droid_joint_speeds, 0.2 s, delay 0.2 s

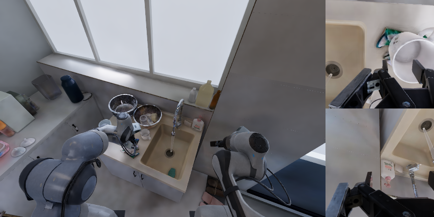R joints -2 -64 -9 -160 -5 125 -7, 343 -366 389, 47 0 -88, 0 100 0, 88. L joints -9 -3 -3 -141 1 140 7, 470 207 155, 3 1 -100, 33 94 2, 45. Camera -74 -31 1133, 68 0 -73, 1 -100 0

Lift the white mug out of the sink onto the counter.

[0.00, 0.00, 0.00, 0.00, 0.00, 0.00, 0.00, 0.00, 0.00, -0.01, 0.00, -0.01, -0.01, 0.00, 0.01, 0.49]
